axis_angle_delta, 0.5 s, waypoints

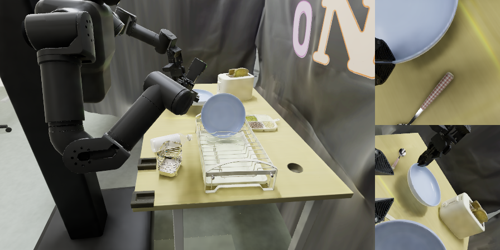R 358 41 258, 22 90 -37, 82 -38 -42, 32. L 335 483 96, 15 -10 -98, -86 49 -17, 3. Camera 269 -828 614, 7 86 -50, 100 -8 0

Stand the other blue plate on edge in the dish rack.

right position: 0.0 0.0 0.0; rotation: 0.80 -0.53 -0.29 0.1; gripper: 3.2
left position: 0.6 -0.1 0.5; rotation: -0.06 -0.95 -0.30 1.2; gripper: 0.0
